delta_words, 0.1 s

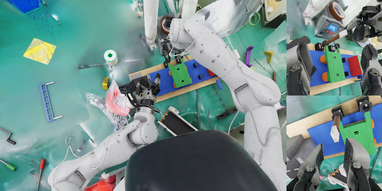R 130 854 395, -6 99 15, 100 7 -2, 31. L 34 821 262, 15 21 97, 69 -72 5, 70. Camera 1044, 0 98 22, 100 0 0

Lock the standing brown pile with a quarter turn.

R right 1 up 1 away 6 tipnear 3 cw 1 tipright 1 open 1 L right 0 open 1
